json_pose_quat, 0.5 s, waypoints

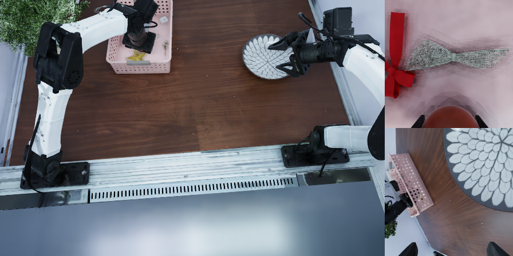R 276 -297 147, 43 64 -64, -47 -44 -76, 65. L 458 130 21, 37 3 -93, -31 -94 -15, 46. Camera -231 -8 843, 39 -2 -92, -8 -100 -1
{"right": {"position": [0.276, -0.297, 0.147], "rotation": [0.414, -0.844, 0.328, -0.095], "gripper": 0.065}, "left": {"position": [0.458, 0.130, 0.021], "rotation": [0.046, -0.967, 0.169, -0.185], "gripper": 0.046}}

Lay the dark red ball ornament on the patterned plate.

{"right": {"position": [0.280, -0.276, 0.156], "rotation": [0.436, -0.835, 0.321, -0.093], "gripper": 0.066}, "left": {"position": [0.450, 0.129, 0.069], "rotation": [0.049, -0.967, 0.169, -0.185], "gripper": 0.035}}
